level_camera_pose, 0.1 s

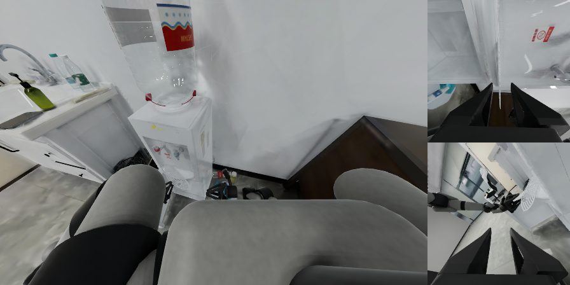R -28 588 231, -100 7 0, 6 74 67, 36. L -256 671 310, 51 0 86, 1 -100 -1, 34. Base. Camera 1132, -1 72 70, 100 1 0
R493647308400507500506574567036 L436668327551500586501400499034 B500500500

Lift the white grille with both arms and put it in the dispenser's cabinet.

L437668329551500586501400500034
